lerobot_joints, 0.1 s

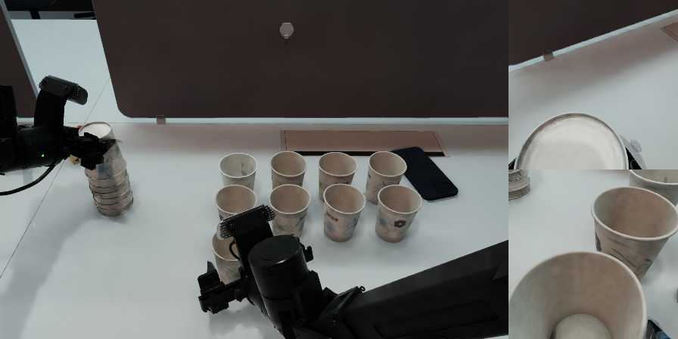R joints 49 108 51 34 20 6, 371 36 59, 80 42 -42, 46 -89 0, 86. L joints 7 108 80 1 33 18, 546 279 155, 79 -44 -43, -49 -87 0, 56. Camera -34 11 583, 76 0 -65, 0 -100 0
{"right_j1.pos": 48.5, "right_j2.pos": 108.1, "right_j3.pos": 51.0, "right_j4.pos": 34.0, "right_j5.pos": 20.2, "right_j6.pos": 6.2, "right_grip.pos": 98, "left_j1.pos": 7.3, "left_j2.pos": 107.7, "left_j3.pos": 79.6, "left_j4.pos": 1.2, "left_j5.pos": 32.9, "left_j6.pos": 18.3, "left_grip.pos": 63}

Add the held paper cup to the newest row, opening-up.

{"right_j1.pos": 49.4, "right_j2.pos": 102.3, "right_j3.pos": 48.6, "right_j4.pos": 30.5, "right_j5.pos": 20.9, "right_j6.pos": 6.7, "right_grip.pos": 99, "left_j1.pos": 7.3, "left_j2.pos": 105.4, "left_j3.pos": 84.7, "left_j4.pos": -6.1, "left_j5.pos": 32.4, "left_j6.pos": 17.9, "left_grip.pos": 56}
